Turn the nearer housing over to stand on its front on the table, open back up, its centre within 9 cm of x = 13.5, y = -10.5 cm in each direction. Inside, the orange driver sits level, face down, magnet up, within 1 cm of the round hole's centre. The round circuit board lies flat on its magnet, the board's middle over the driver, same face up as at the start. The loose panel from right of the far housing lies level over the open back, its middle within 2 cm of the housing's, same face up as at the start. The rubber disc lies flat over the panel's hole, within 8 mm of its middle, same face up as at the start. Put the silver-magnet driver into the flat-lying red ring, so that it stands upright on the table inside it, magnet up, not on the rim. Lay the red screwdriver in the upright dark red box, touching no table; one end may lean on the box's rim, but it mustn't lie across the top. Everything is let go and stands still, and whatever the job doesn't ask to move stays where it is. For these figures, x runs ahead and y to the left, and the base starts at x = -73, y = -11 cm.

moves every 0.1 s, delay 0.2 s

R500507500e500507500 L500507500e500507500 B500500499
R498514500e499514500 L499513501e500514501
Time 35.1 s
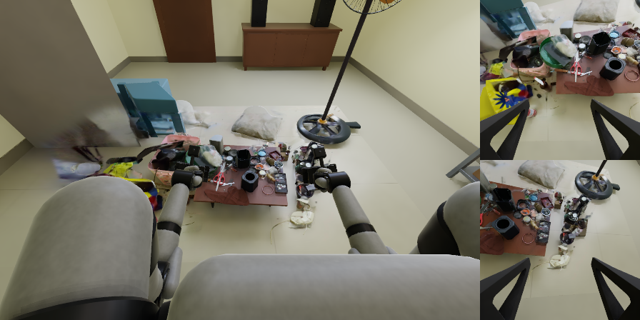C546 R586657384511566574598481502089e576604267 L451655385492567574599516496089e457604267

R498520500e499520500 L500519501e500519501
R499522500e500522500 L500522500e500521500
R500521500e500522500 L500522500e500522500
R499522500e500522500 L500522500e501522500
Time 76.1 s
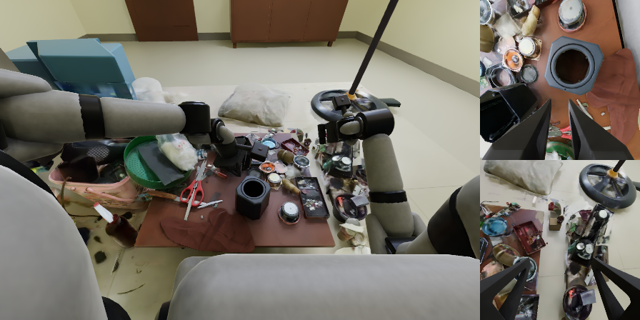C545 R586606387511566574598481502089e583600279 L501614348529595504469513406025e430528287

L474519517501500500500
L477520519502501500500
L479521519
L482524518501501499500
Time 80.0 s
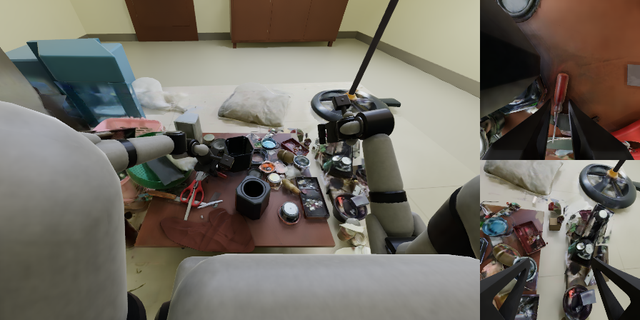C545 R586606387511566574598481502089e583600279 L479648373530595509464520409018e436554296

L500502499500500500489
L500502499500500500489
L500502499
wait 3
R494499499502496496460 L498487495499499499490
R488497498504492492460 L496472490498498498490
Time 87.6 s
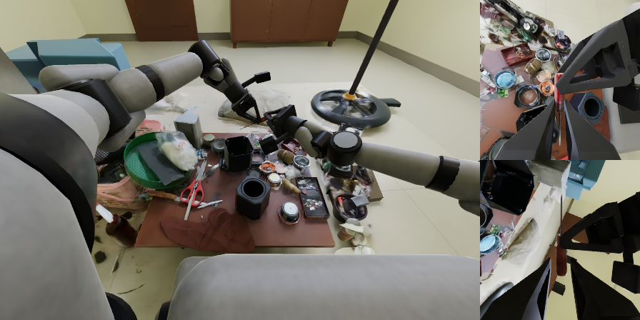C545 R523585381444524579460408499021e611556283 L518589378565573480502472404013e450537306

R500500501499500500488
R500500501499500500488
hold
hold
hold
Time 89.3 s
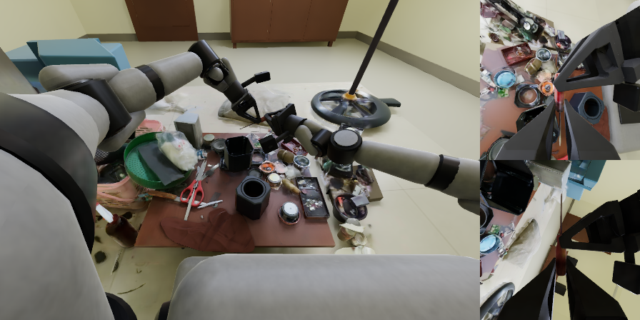C545 R523585382443525579460408500013e611556283 L517589379565573480502472404015e450537306

R499503498 L500501500500500500505
R499503498
R500503499
R500502499
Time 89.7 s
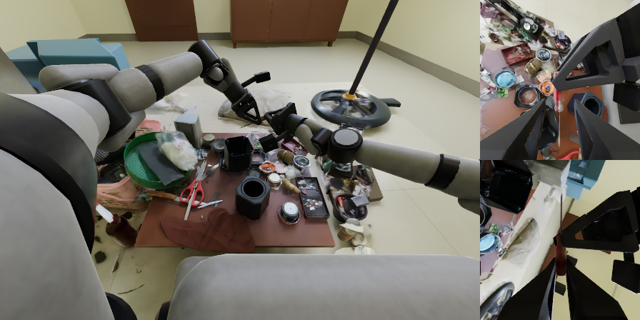C545 R523584382444524579460408499013e611556283 L517589378565573480502472404041e450537306

R500502499 L490492503
R500502500 L480483505
R507509503494505503490 L470483506
R514516505489509507490 L462488506
R517519507486511509490 L474497503
R517519507486511509490 L489501502
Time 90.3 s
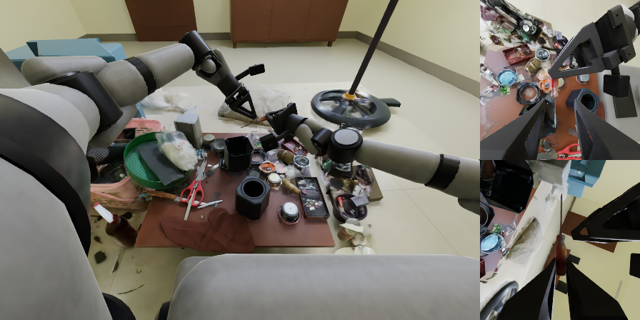C545 R525586383446526580463407505014e611556283 L511583379565573479500472404041e448535305

R517516507487510508490 L498501501
R517517507486510508490
R518518508486511508490
R518518508487511509490
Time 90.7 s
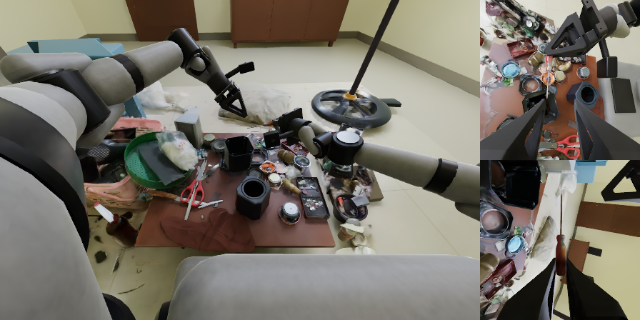C545 R532593385454536581477407529014e611559282 L506583379565573480502472404041e446533304

R517519507486511509490
R517520507486511508490 Le503495500
R516519508486511508490 Le503494500
R516519508486511509490
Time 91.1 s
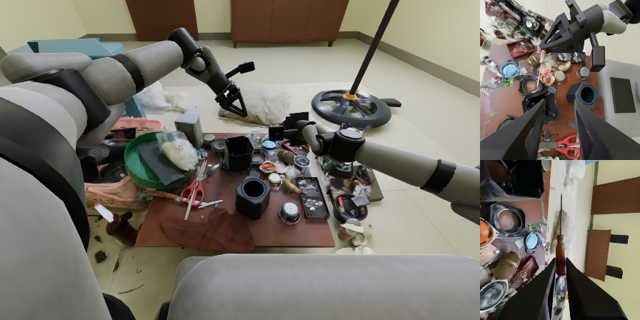C545 R539600388461547579494413549014e611561282 L506582379565573480502472404041e446533304

R516518507486511509490
R517519507486511509490
R516519507486511509490
R516519507486511509490
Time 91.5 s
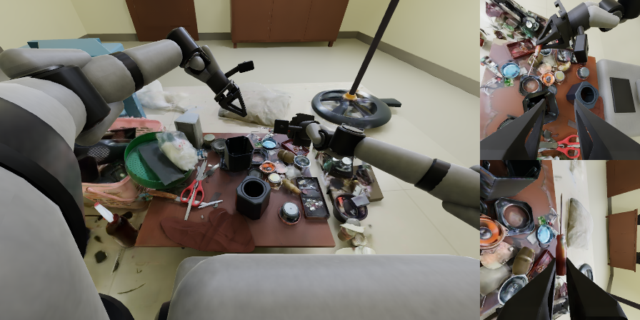C545 R546607391467558575512424564014e609564283 L506582379565573480502472404041e446532304

R515519506486510509490
R515519506486510509490
R515519506486511509490
R515519507486511509490
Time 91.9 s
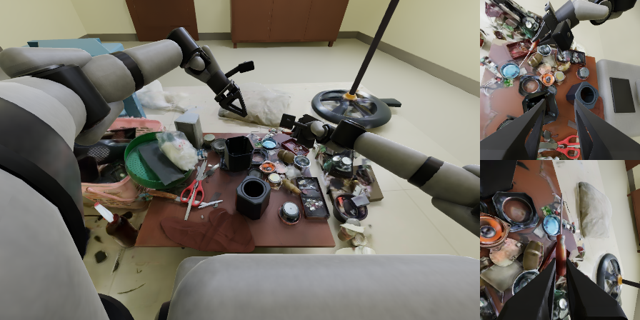C545 R553614394470568567531441574014e607567285 L506582379565573479501472404041e446532304

R514518507486511509490
R514517507487511509490
R513517507487510509490 Le503495500
R513515508487510509490 Le503495500
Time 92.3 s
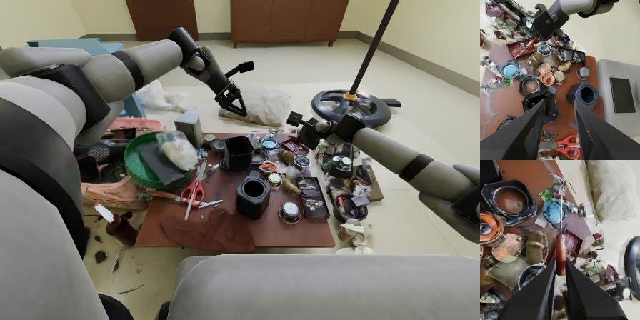C545 R560623396472577557550461578014e604570288 L506582379565573480502472404041e446532304

R512512508488510509490
R509509507490508508490
R506507505492506506490
R502503503495504504490
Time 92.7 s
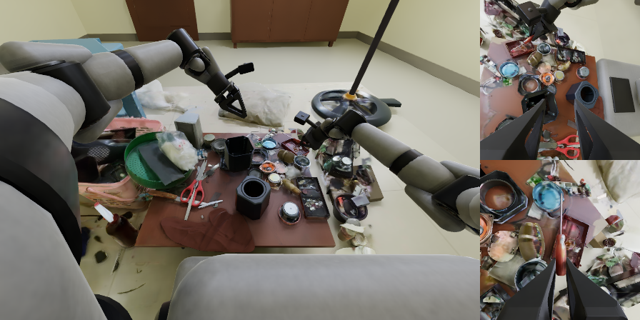C545 R567629398470583546564482575014e599571292 L506583379565573479502471404041e447531304

R500502503496503504490
R502504504496503504490
R504505503496504503490
R503504503496503503490
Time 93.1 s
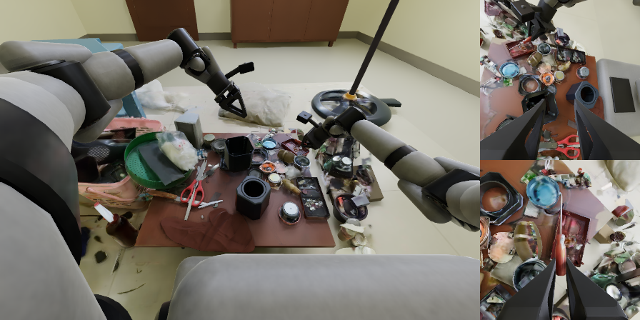C545 R569632399468585541569491572014e596570295 L506583379565573479501471404041e447531304

R502503504496503503490
R504502504496503503490
R503501504498502502490
R501500503
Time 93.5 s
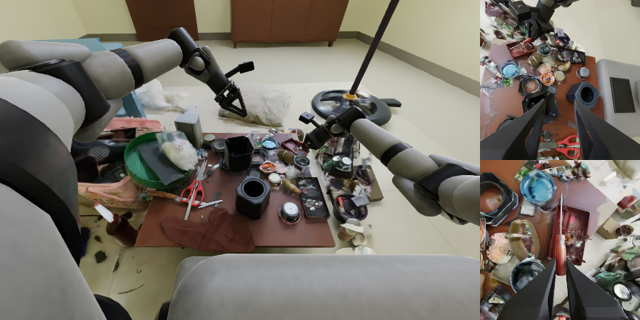C545 R570634399466586537572499569014e593569297 L506582379565573479502472404041e447530304

hold
hold
hold
hold
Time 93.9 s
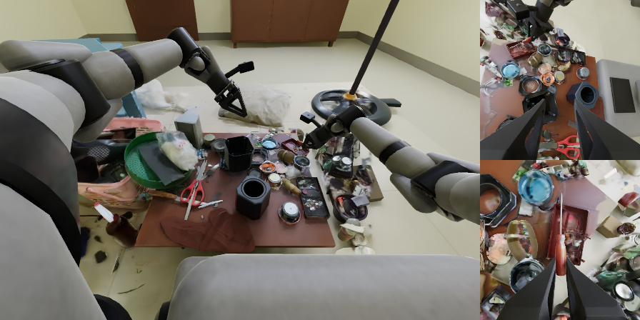C545 R571634400465586537573501568014e592569299 L506582379565573479502472404041e447530303

R493508505 L500510488503505504500
R486518509 L501519476506510509500
R486514506 L501515480504508507500
R489512503 L497513483505507507500
R495514504 L494520477507509510500
R500514502 L498515481504508508500
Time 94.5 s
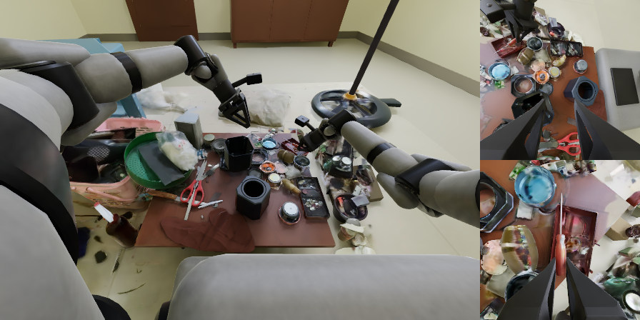C545 R567639402465586536573502568014e587570301 L508587372557579477494477403041e444530301

R497508501 L498515482504508508500
R499505502 L497519476507510510500
R501505501 L500514480505508507500
R501503500 L497515482505507507500
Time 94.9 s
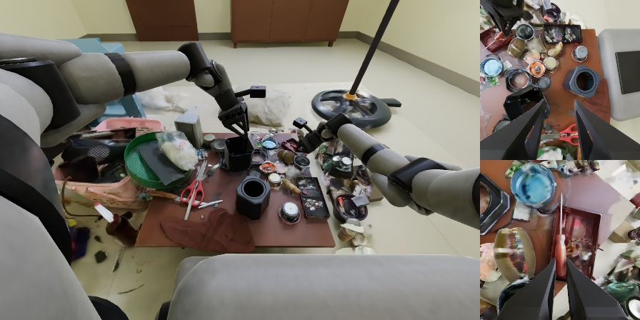C545 R566643403465586536573501568014e584571302 L507593364546586478485483403041e441527299

L495520478507510510500
L499514480504508507500
R500501501500501500514 L500514482505508507500
R500501500500501500509 L498519477507511510500
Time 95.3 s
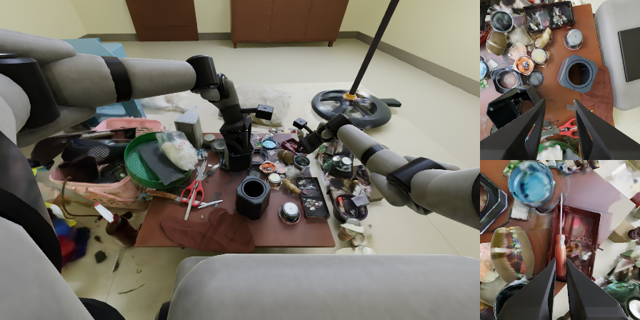C545 R567643403465586536573501568014e584571302 L507600356534592479475487404041e439525296

R500502500500500500507 L500514480504508507500
L499513483505507507500
L497519477507510511500
L500514479504508507500
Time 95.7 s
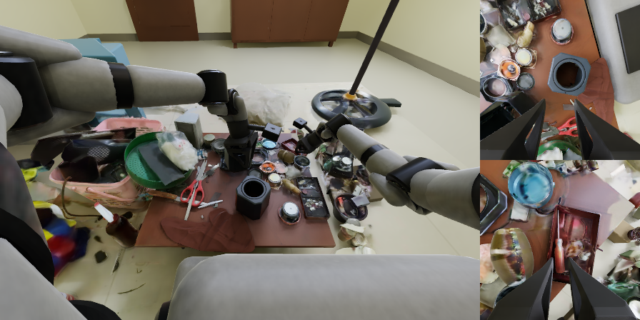C545 R567643403465586537574501568022e584571302 L508605348523596482465491407041e439523295

L501512485504507506500e500503500
L499513485506507507500
L502514480504508506500
L499510487502505505500
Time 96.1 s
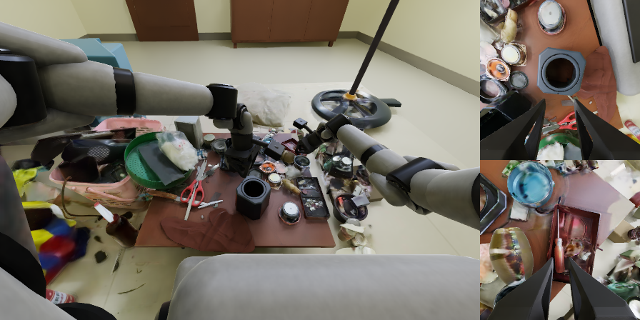C545 R567643403465586537574501568022e584571302 L507610342510599488456494410041e440522294

L500506493503504504500
L501506492504505504500
L501508488503505504500
L501507491502504503500
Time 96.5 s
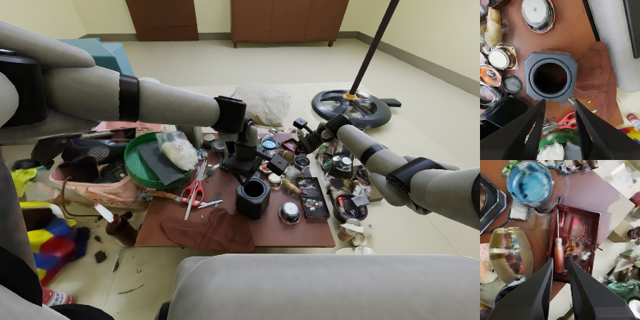C545 R567643403465586537574501568022e584571302 L507614337504600491451494413041e441522294

L501505494502503502500
L500505494502503503500
L500506492502504503500
L501505493502504503500
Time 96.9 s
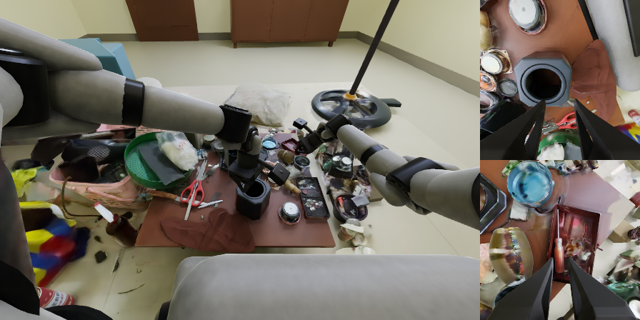C545 R567643403465586537574501568022e584571302 L507616334500600493448494415041e442522295

L500504495502502502500
L501502497
hold
hold
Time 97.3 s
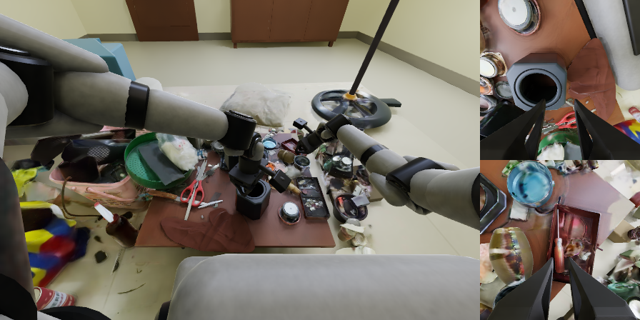C545 R567643403465586537574501568022e584571302 L507618332497600495446494416041e443521295

hold
hold
hold
hold
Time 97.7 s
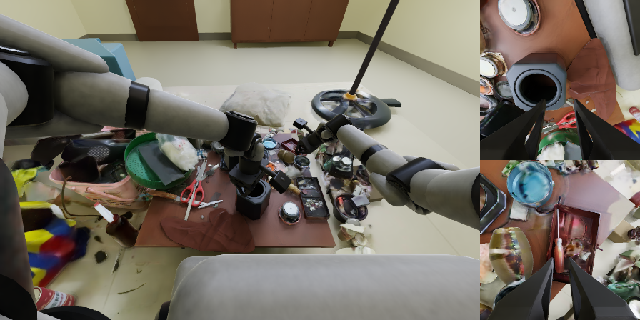C545 R567643403465586537574501568022e584571302 L508618331497600495445494417041e443521295

hold
R500486500 L500510499
R499471500 L501519498
R500476501 L500516497
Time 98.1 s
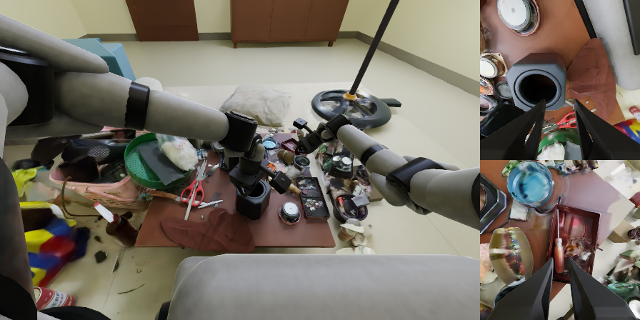C545 R567643403465586537574501568022e584571302 L508618331496600496445495417041e443522295

R501479491502496502500 L498515499
R497479478503491505500 L498515502500498500500
R500482471502490506500 L497518501
R504484471502490505513 L498515498
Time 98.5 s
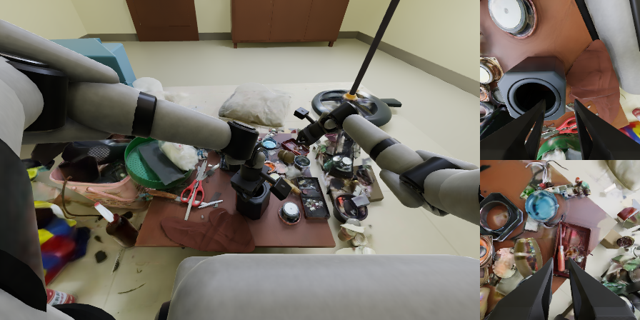C545 R564630403461583539570500571022e590569299 L508623331497600496444495417041e444524297

R499481471503489506513 L498509500
R496479473503489506507 L498505503
R499477474503490506500 L498505502500499500460
R498477474503490506500 L498504502500499500460
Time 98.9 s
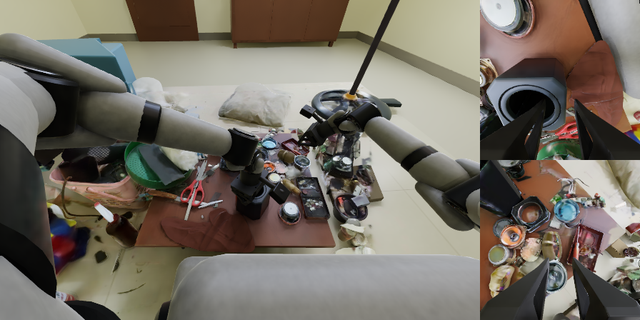C545 R562621392448577536558501581033e603569290 L508627330497600496445495417041e444527298

R498480475503490506500 L498503501499499500475
R499490483501494504500 L498503501499499501483
R500494485501495502500 L498503501500499501483
R496491485501494503500 L498503501500499500483
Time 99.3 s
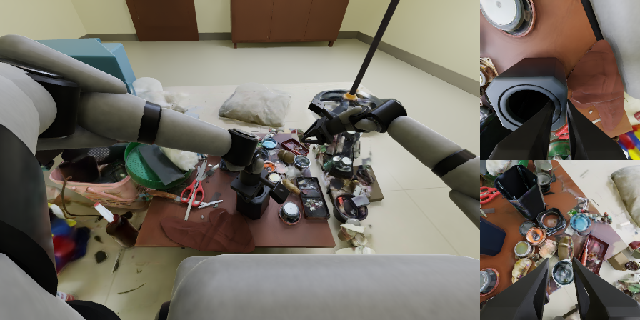C545 R561611384437571533547501588033e611566282 L508627330497600496445495417019e444527298

R497489486501495503500 L498503500
R499492489501496503500 L498503501
R498495489500496502500 L499503500
R499498490499497502500 L499503500
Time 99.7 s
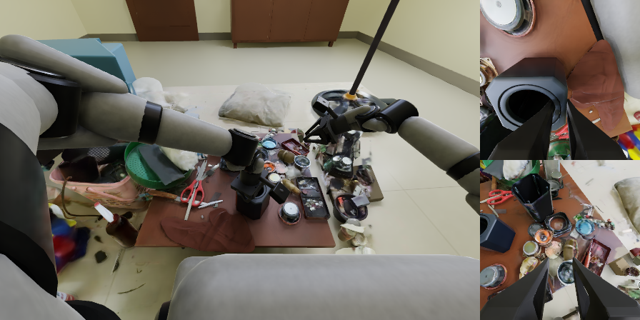C545 R560606380433567531541499591033e614564279 L508627330497600496445495417019e444527298

R498496492500497502500 L498503500
R499496492500497502500 L498503501
R498496491500497502500 L499503500
R498497492 L499503500
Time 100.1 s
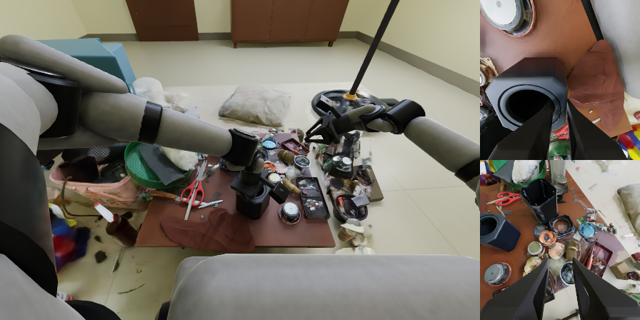C545 R559604378430565529537499593033e615563277 L508627330497600496445495417019e444527298

R498499495 L498503500
R499501496 L498503500
R500501497 L499503500
R500501497 L499503500
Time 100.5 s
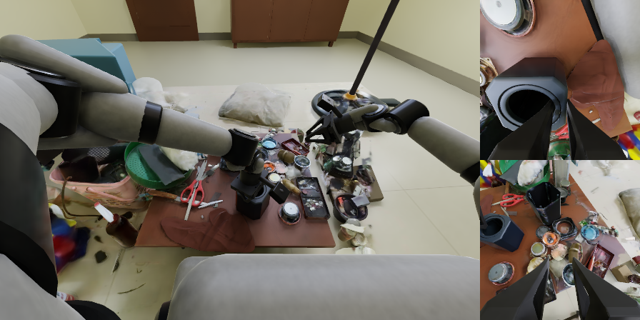C545 R559603376429564528536499593033e616563276 L508627330497600496445495417019e444527298

R499501497 L499503500
R499501497 L499503500
R499501498 L499503500
L498503500
L498503500
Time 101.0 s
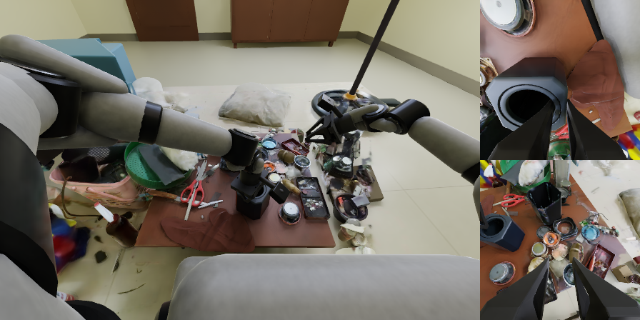C545 R559603376428564527535500594033e616562276 L508627330497600496445495417019e444527298

L499503500
L499503500
L499488500
L500473500
L501475499
L496480503499498492490
L488487501496495485490
L481487503496492483490
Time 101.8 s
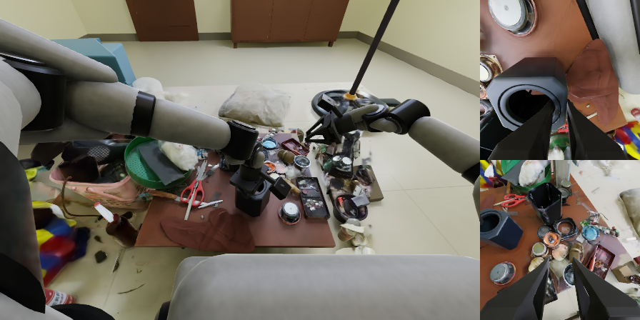C545 R559602376428564527535500594033e616562276 L508621330498600496445495417019e442524295

L481488502496492482490
L484487501496493481490
L483487502497493482490
L482487503497493482490
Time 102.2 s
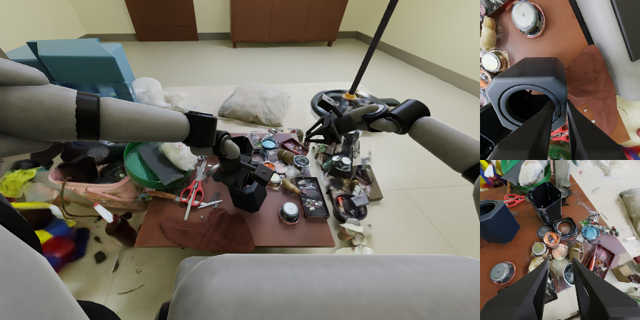C545 R558602376428564527535500594033e616562276 L501616331522597491452502412019e430523285

L482486505496493482490
L481487507497492482490
L481487505497492482490
R487499493501497506500 L483488504497493484490
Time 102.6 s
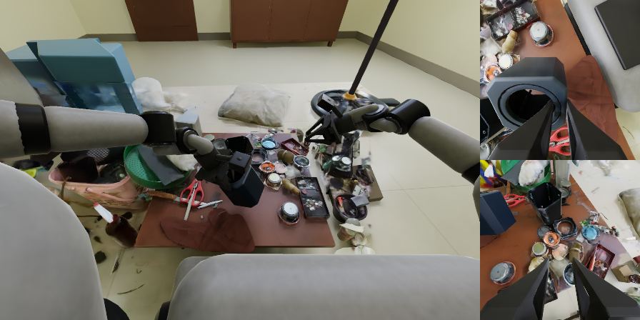C545 R558602376428564527535500594033e616563276 L495612331546588488461509409019e423523275

R473496486501494511500 L484488505497494485490
R473498486501494511500 L489490504498496488490
R474496487502495511500 L489490503498495488490
R470493486503495513500 L488488502497495487490
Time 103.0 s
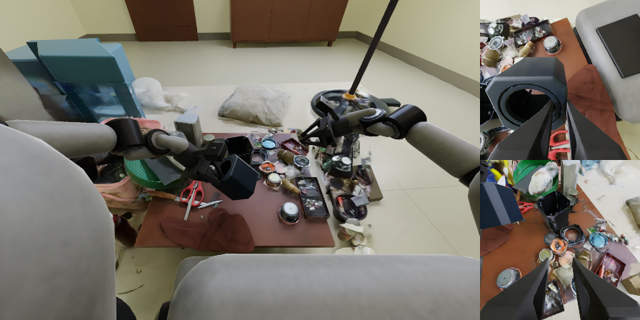C545 R552602372422557523530503595033e616565274 L488608332565575490471513405019e419525269

R471494487502495512500 L487490504497496489490
R472495488502495512500 L487490504498496488490
R469493486502494513500 L489488503498496486490
R471494486502494512500 L488490503498496489490
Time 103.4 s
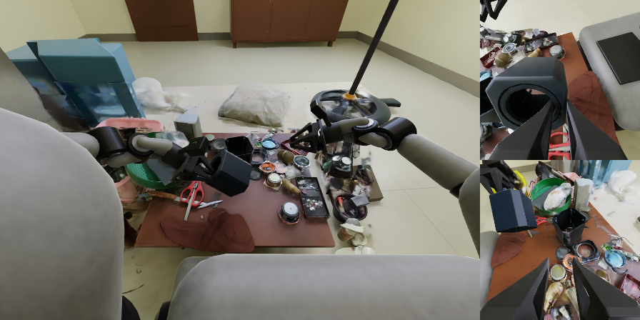C545 R542601366412544518523505597033e615570272 L484605333577563492479513403019e417526267

R471495486502495512500 L487490504498495489490
R467495483501494514500 L488486504498495486490
R469495484501494513500 L488489504498496488490
R470495485501494512500 L487490504498496489490
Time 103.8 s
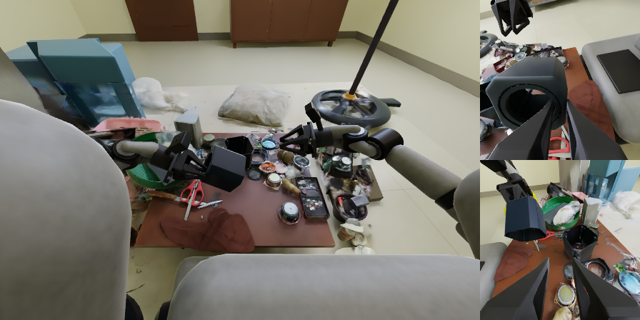C545 R531598361405529513516506599033e613576271 L479601334587548495487512402019e416529266

R468492484502493513500 L487487504499496487490
R470494485502494512500e483525498 L487488505499496488490
R471495485502495512500e481526497 L487490504498496488490
R468494484502494514500 L487488504498495487490
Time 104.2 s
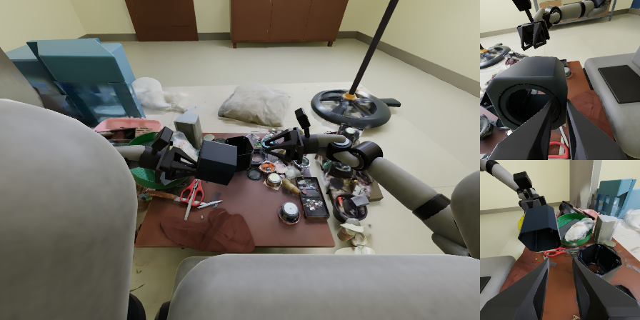C545 R519596355401512505506507600033e608583271 L474598335594533499495510401019e415532265

R471494485502494512500 L487489504499496489490
R472496486502495511500 L487489503499496488490
R473497487502495511500 L487488504499496487490
R473497486501494511500 L487490504499496489490
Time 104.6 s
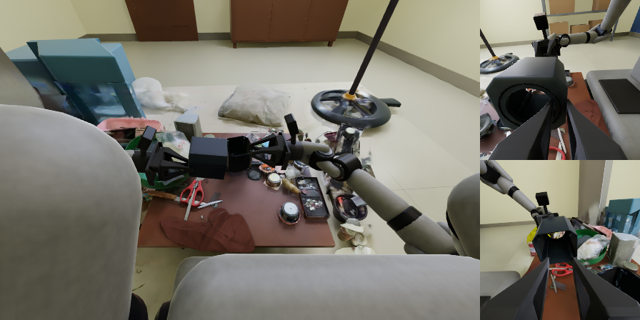C545 R507593348400495497497505600033e601592270 L470595335599517503502506400019e414535265

R485498493501497507500 L492493503501497494490
R488498495502498505500 L493492503501498495490
R486499494502498505500 L492491504501498494490
R485500492501497506500 L492491504501498494490
